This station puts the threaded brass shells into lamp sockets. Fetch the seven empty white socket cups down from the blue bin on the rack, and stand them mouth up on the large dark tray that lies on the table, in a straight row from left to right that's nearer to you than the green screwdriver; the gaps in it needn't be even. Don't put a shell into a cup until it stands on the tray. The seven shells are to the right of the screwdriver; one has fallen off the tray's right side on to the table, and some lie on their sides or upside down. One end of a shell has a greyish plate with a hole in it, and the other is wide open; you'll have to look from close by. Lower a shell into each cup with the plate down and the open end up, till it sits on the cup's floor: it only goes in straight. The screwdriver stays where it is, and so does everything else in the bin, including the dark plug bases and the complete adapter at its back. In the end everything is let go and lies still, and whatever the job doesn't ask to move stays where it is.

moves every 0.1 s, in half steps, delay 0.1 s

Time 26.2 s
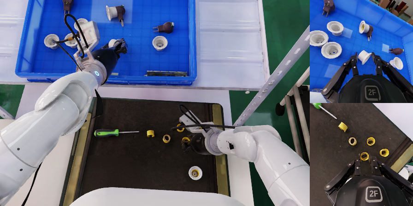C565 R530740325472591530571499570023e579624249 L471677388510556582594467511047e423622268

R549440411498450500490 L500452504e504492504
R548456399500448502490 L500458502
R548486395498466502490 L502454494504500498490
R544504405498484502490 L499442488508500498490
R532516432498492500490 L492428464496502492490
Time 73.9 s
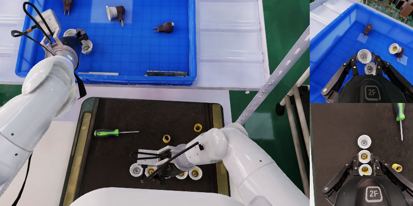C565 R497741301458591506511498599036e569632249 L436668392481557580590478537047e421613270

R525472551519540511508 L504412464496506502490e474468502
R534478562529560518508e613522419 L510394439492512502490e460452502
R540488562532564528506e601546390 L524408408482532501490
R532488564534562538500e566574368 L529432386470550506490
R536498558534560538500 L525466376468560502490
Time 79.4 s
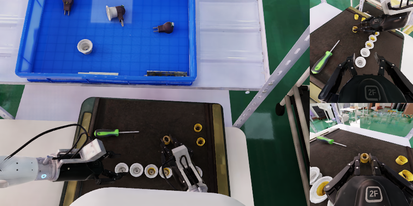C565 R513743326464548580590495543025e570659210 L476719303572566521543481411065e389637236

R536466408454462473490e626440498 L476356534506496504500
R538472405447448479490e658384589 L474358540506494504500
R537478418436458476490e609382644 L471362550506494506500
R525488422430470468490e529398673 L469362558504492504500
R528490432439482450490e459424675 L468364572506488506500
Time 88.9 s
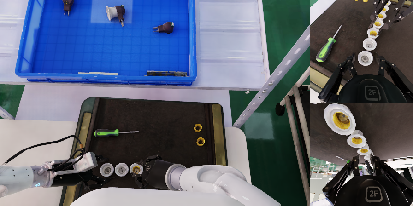C565 R484742301448581527454500411036e574644237 L463748302566572524534500406065e395646234

L496502498
hold
hold
L496480500
L492460500
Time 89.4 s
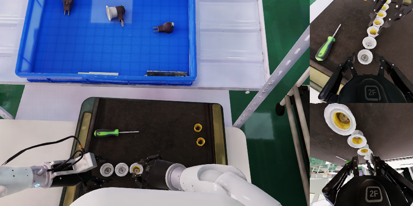C565 R484743301448581527454500411036e575643237 L462747301566572523534499406065e393644233

R518486507496508502500 L472430500
R535474516492514504500 L456410497
R554468529475544512500 L428404498502500504500
R560470530459572519500 L412404501504498506500
R564476528455580523508 L390422503504496506500
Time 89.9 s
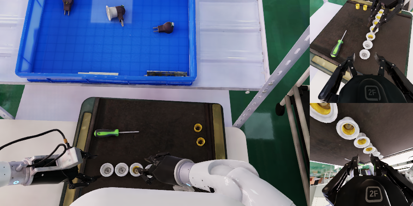C565 R493738305450582528429480432036e578641237 L451726300565573524535500406065e382635229

R562482528457580523508 L380442499504496506500
R562490526455582523506 L384474501502494506500
R562494524455580523500e514490499 L398492502502494504500
R562494526457582525500 L432504500
R562492528457584525500 L458508503
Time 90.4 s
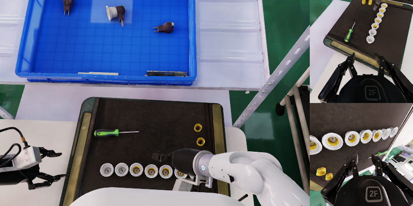C565 R510735313454583531417447520043e582639235 L424721299560575527537504407065e375627226

R560496526460584527500 L486502505
R560498526460584527500 L502496506
R558502525462584526500 L506496506
R558500525462584526500 L506496504
R558502525464584526500 L506496504
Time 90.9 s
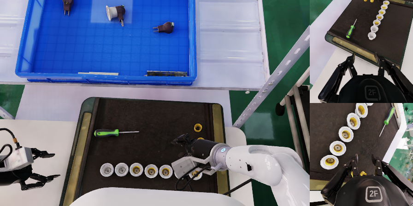C565 R524735319459585534476454586043e583639235 L423721300561574528537504407065e376627227

R560504526464584528500 L504496504
R556504527466584528500
R554506527464586530500
R550508527468582530500
R550510525470580528500
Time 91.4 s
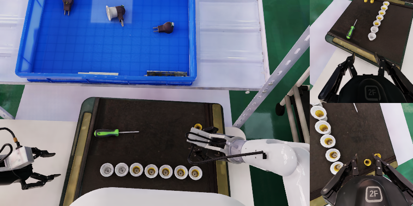C565 R538737325464586536549484586043e582638237 L423721300561574528538504407065e376627227

R537512520479556519500
R529510518489534513500
R513504511494516506500
R500498506498506502500
R492494504
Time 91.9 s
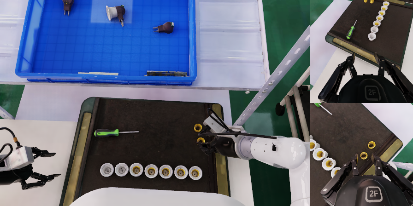C565 R545739328466586537573499568043e581638239 L423721300561574528537504407065e376627227

hold
hold
hold
hold
hold
hold
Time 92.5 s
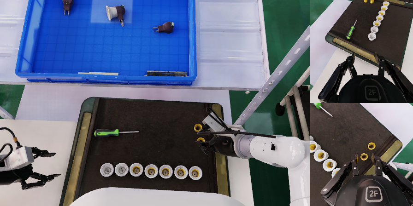C565 R544739328466586537573499569043e579638239 L423721300561574528537504407065e376627227

hold
R500518500
R500536500
R500544500
R498542500
R498524502500502502468
R498508502500502502468
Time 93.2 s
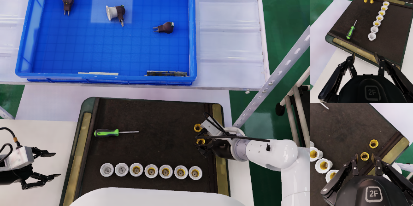C565 R544748328466587537572499569029e576639241 L423721300561574528537504407065e376627227

R500498504500502502477
R502498502500500500489
R500498504500500500489
R500500502500500500489
R484482493
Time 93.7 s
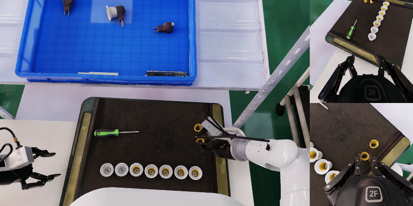C565 R543746328466586537573500568024e576639240 L423721300561574528537504407065e376627227

R465464486
R432454466500488498490
R407454452500480496490
R386462445500476498490
R382474443500476498490
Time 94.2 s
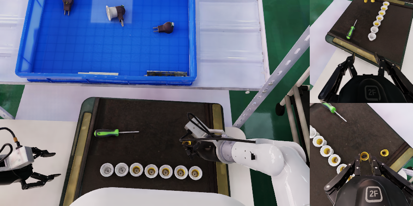C565 R521735320462586533565500576024e577642237 L423721300561574528537504407065e376627227

R376488439500476498490
R370490442500474498490
R372500442500474498490e457506523
R370502446500476500490e453504525
R379508451502476500490
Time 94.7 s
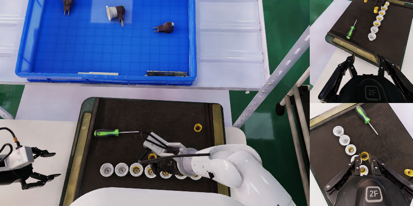C565 R489734305456587524549500587024e568645240 L423721300561574528537504407065e376627227

R385514455502478500490
R418518467502486500490
R446520475500492500490
R479514491e493494508
R494506496e503490510
